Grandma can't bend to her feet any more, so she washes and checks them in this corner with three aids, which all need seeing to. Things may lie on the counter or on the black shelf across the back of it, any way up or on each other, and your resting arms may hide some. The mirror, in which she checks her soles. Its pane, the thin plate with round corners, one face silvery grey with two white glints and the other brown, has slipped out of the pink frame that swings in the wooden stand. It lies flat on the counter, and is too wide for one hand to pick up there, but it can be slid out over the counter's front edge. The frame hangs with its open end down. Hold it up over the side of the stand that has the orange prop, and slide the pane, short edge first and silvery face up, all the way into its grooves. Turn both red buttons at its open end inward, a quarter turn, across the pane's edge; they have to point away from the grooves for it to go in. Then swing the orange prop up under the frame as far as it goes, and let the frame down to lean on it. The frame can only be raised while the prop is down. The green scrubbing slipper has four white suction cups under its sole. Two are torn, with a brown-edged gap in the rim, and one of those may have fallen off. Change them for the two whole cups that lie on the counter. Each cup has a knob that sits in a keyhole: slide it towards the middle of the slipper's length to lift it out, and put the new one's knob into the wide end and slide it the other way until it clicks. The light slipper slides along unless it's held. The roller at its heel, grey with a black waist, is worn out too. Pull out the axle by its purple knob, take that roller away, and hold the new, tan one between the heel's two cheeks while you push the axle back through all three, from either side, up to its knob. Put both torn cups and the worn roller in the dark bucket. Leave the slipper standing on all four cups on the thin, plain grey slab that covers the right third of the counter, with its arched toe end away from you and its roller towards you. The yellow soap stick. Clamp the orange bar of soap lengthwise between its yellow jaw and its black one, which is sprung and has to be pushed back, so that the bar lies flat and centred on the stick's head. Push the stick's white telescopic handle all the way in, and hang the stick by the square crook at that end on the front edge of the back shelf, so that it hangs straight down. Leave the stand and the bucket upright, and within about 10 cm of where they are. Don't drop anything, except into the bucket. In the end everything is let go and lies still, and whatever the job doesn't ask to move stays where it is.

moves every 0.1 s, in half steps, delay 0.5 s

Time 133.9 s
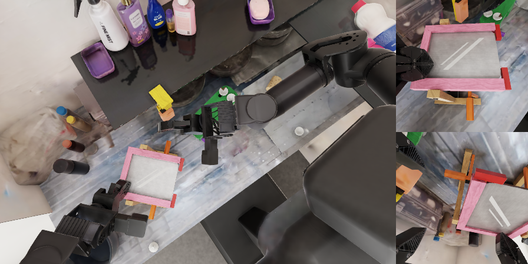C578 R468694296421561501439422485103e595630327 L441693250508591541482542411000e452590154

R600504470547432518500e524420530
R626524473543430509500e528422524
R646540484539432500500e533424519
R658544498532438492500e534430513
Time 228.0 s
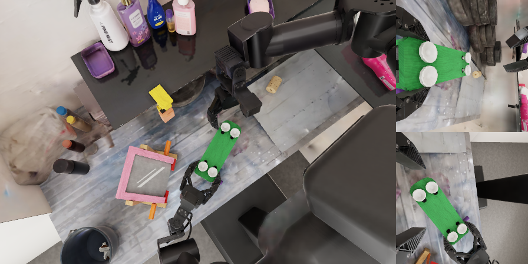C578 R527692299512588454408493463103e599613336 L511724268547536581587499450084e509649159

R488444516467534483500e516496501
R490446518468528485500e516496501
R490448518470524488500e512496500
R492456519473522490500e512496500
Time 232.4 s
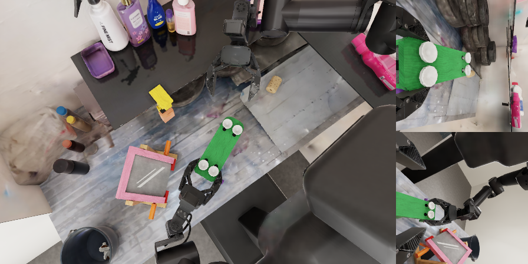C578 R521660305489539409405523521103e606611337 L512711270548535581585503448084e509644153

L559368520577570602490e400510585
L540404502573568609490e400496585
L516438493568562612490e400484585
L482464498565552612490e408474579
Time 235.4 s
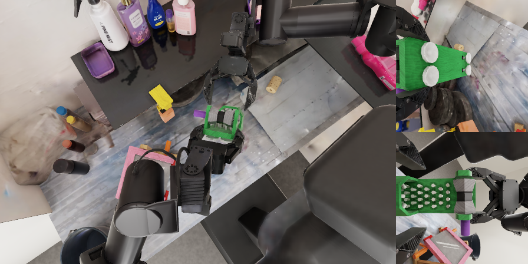C578 R519665295487540409405522523103e606612337 L516656289531570564405522522084e459641194

hold
R500500500500500500460
R500500500500500500460
R500500500500500500460
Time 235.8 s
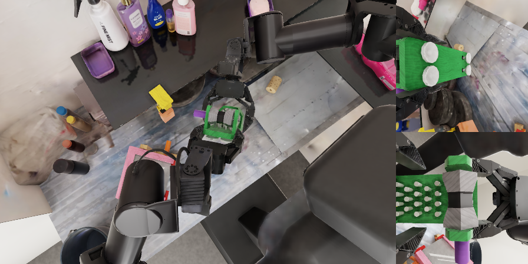C578 R519669284489539409405523521103e606615336 L516656289531570564405522521084e459641194

R500500500500500500460
R500498500500500500460
R500498500500500500460
hold
hold
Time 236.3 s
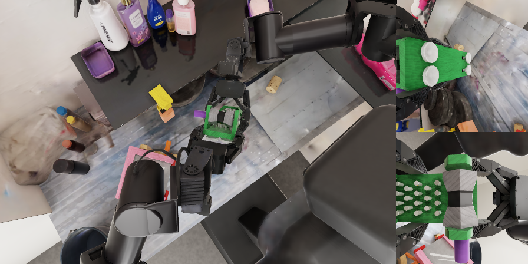C578 R518669284489539409405523521084e606615336 L516656289531570564405523522084e459641194

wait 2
L500500502500500500519
L500500502500500500519
L500502500500500500517
L500502500500500500509
L502502498
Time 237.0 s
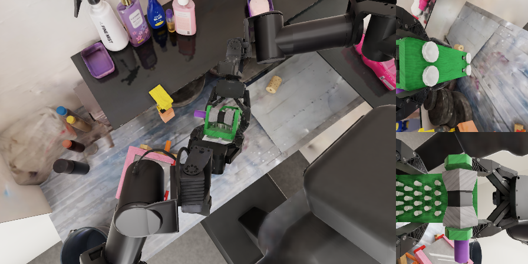C578 R519669284489539409405523521084e606615336 L516656289531570564405523522084e459641194

L505502497
L505502497
L505502497
L497484483
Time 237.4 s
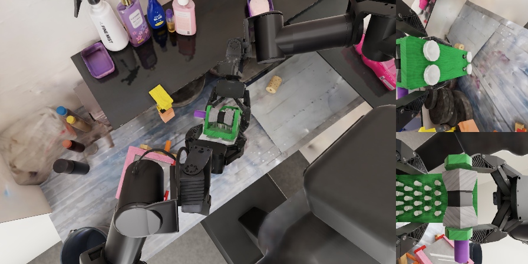C578 R519670284489539409405524521084e606615336 L516656289530570565405522521101e459641194

L489468467
L477462463
L476462460
L482446468
L485430476
L486452491
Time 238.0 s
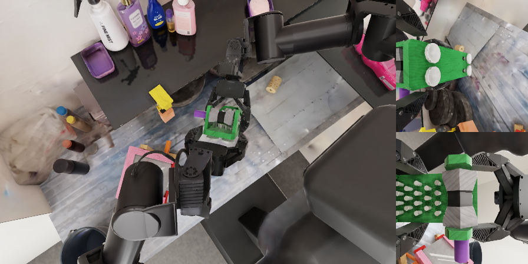C578 R519669284489539409405524521084e606615336 L516654287532569565405523522102e458639193

L489484502
hold
hold
hold
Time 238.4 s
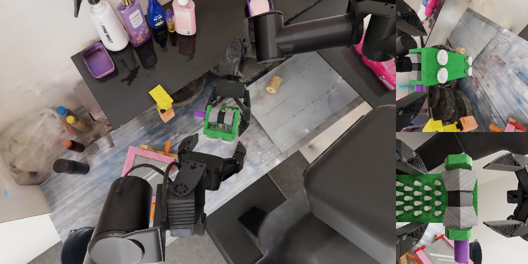C578 R519669284489539409405524521084e606615336 L513643280532570564405524522102e452631188

hold
R502506498502500498490e500500500
R510522500509498498490e500498500
R520544502515496497490e502494502
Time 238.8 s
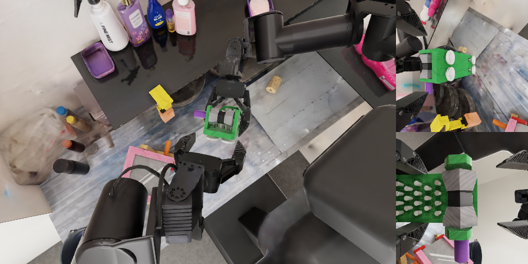C578 R519669284489539409405524521084e606615336 L511639279531570565405522521102e449626188

R531564507524492495490e501490504
R543580511530490494490e503486505
R552590517536488495490e505484505
R564598526542484496490e509482506
R571600533544480497490e509480508
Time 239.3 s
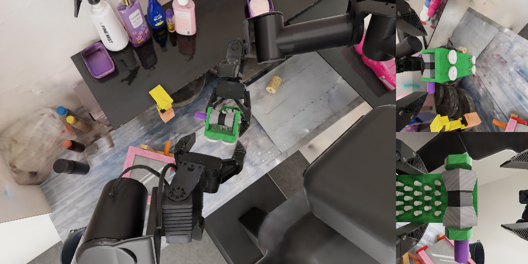C578 R520672284490543410405523521084e606615336 L512639279531570565405522522102e449626188

R577600545545478499490e509478508
R581598554545476501490e511474508
R586590559545472501490e513474507
R585580563544468503490e515474507
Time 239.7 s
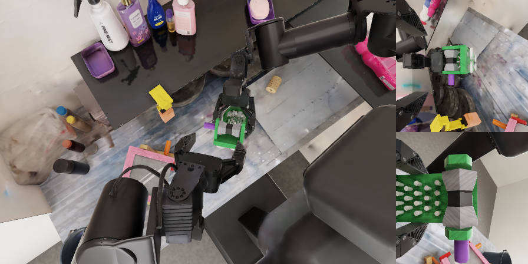C578 R529689287498563422404521519084e607612337 L512639279531570565405522522102e449626188

R583570564540468506490e517472506
R579558563537466510490e519472506
R576548559533464509490e520472504
R570538547527464510490e518474504
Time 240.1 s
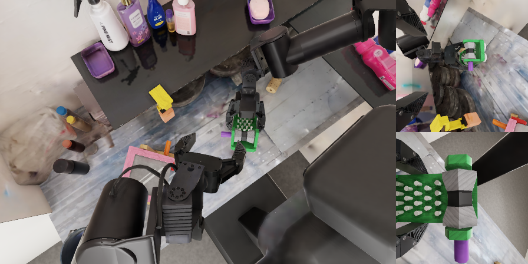C578 R543709297509585448401515508084e609608338 L512639279531570565405522521102e449626188

R561530541524466511490e518474502
R557522530520466510490e520474502
R551516521514468509490e518478502
R544510513510470510490e516480499
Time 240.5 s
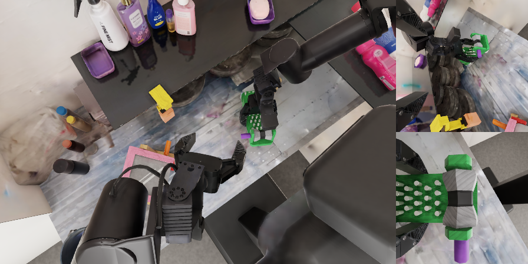C578 R559723310512597477401509487084e613602339 L512639279531570565405522521102e449626188

R537508508508472510490e516482499
R532504503507478508490e513486499
R527502499503482505490e510488500
R518502500503488505490e508492500
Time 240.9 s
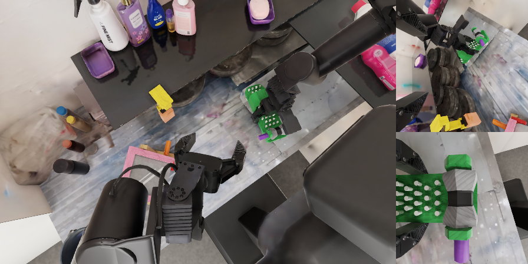C578 R570729317507600495407504463084e616598340 L512639279531570565405522521102e449626188

R510502500502492502490e504496499
R504502499e502498500
hold
R499500504
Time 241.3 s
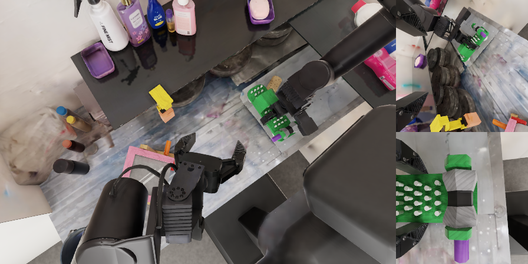C578 R576730318500600501415501447084e619594340 L512639279531570565405522521102e449626188

R499500504
R499500504
hold
hold
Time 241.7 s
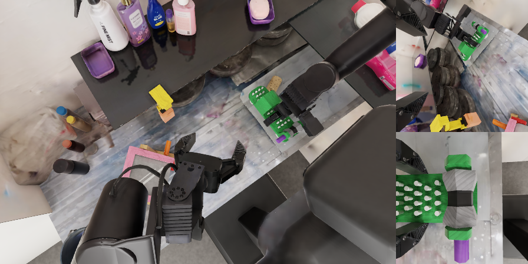C578 R578730318499600501418500443084e620593340 L512639279531570565405522521102e449626188

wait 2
R505512503
R512522502
R518528502
R513520499
R511520498
R508524500
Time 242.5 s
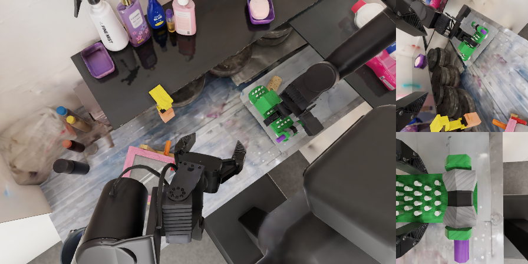C578 R578730318499600501418500442084e620594340 L512639279531570565405522521102e449626188

R508522500
R504516499
R500508500500502500520
R498504500500502500520
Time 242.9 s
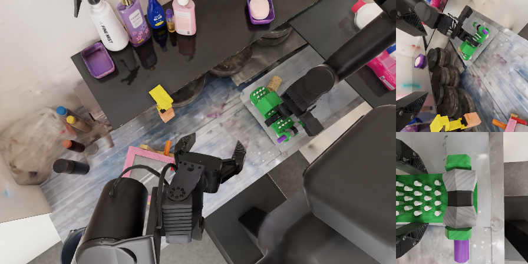C578 R580734319499600502418500443084e619596339 L512639279531570565405522521102e449626188

R496502499500500500518
R500502500500500500510
hold
hold
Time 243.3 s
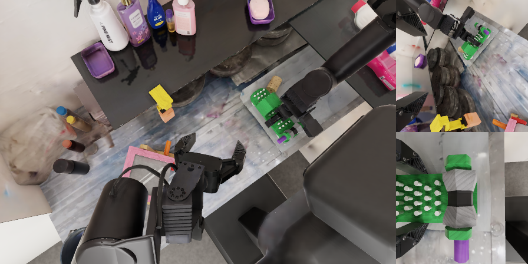C578 R582738319499600501418500443084e618598339 L512639279531570565405522521102e449626188

hold
hold
R500480498
R500458498
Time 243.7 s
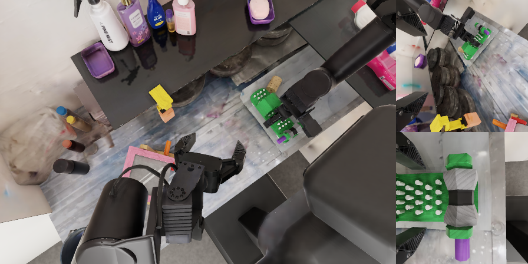C578 R581738319499600501418500443103e618598339 L512639279531570565405522521102e449626188

R498442500
R500438502
R498426502500500502460
R498418502500500502460
R495446505500500500463
R495480505500500500478
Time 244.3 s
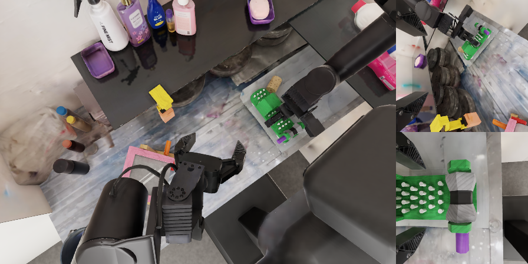C578 R582732318499600501418500443103e623594339 L512639279531570565405522521102e449626188

R500498502500500500494
hold
hold
hold
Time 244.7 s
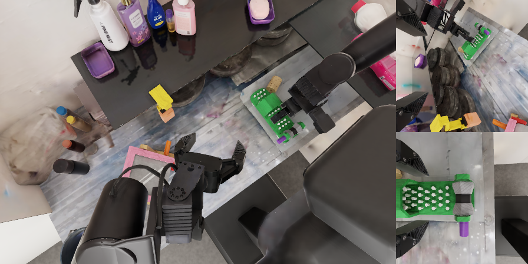C578 R582720318499600501418500443076e629587337 L512639279531570565405522521102e449626188

L508502500497500493500e504506499
L528510504487498473500e512518500
L559522510474496448500e524534503
L582530519463492425500e536550505
L594536530452488406500e549560502
L597546543442480394500e561568501
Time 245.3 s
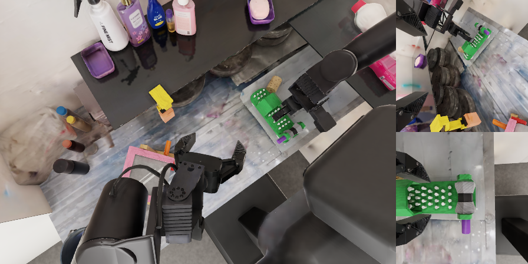C578 R581718318499600501418499443063e630585337 L512639279531570564405523521102e449627188

L594566556435472390500e575572495
L589598562428464393500e586572491
L588634557422460402500e595566485
L594672540420458414500e600558482
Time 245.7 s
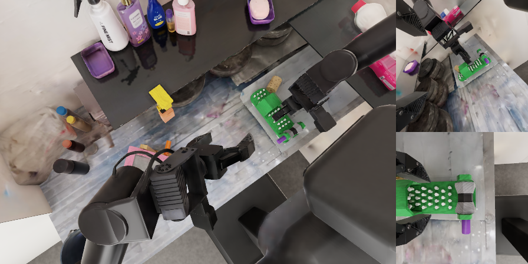C578 R581718318499600501418500443063e630585337 L524643283557563553422562509102e454634189

L601698513421458428500e601548478
L611712478422462445500e597538475
L615700450431468459500e588528478
L608670435443476472500e575518481
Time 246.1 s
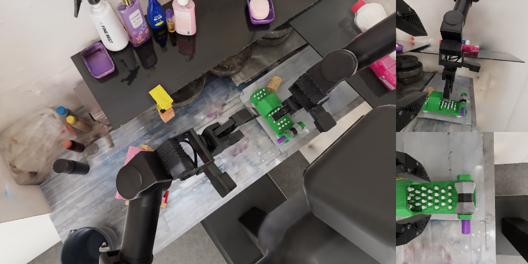C578 R581718318499600501418500443063e630585337 L541657296582530549489592461102e468646188

L587628434455484482500e559512484
L556574457473492490500e537506489
L526526481491496496500e517502495
L507502497
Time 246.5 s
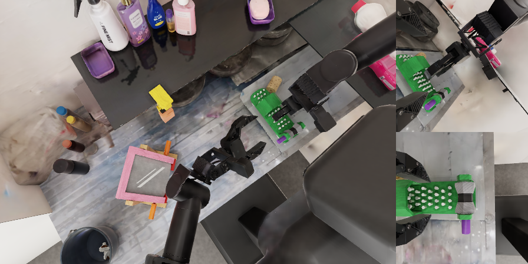C578 R581718318499600501418500443063e630585337 L559696298577522560543552426102e486655185

hold
hold
hold
hold
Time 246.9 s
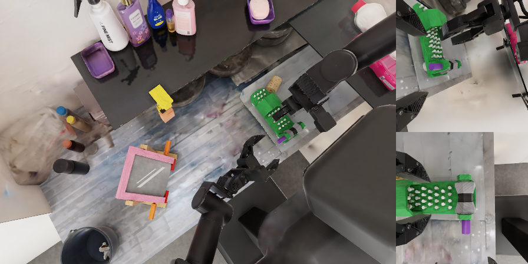C578 R581718318499600501418500443063e630585337 L573718288573530561555526421102e496658182

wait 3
R496500499e500500500
R487496493497506504500e500500500
R474494486494514507500e500500500
R461490484492522509500e498500500
R451486482490528510500e498500502
R441484480489532514500e498500502
R437480481489536514500e496500501
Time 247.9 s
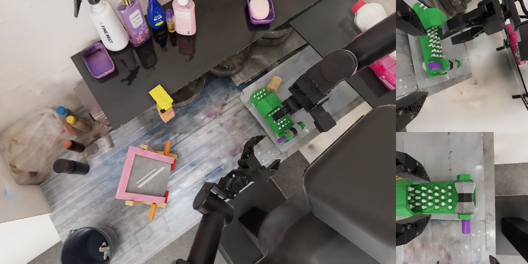C578 R581718318499600500417499444063e630585337 L573718288573530561556526421102e497658182

R436478485487542514500e496502501
R435478490487546514500e496502501
R442478496488548510500e496502501
R451480500488550508500e496502501
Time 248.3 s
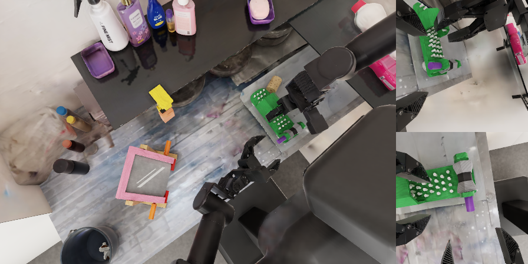C578 R573716315492600495409490460063e630585337 L573718288573530561556526421102e497658182

R460482504489550504500e493502503
R474488507490550500500e493502503
R486490507493550496500e493502503
R505496505493548492500e496502501
